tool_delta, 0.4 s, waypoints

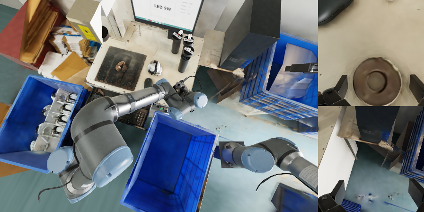R 545 447 263, 1 88 48, 100 -1 -2, 87. L 93 850 311, -36 82 43, 77 0 64, 87. Camera 868, 0 97 24, 100 0 0

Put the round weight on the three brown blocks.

R500500500500500500501 L500499505500501500460
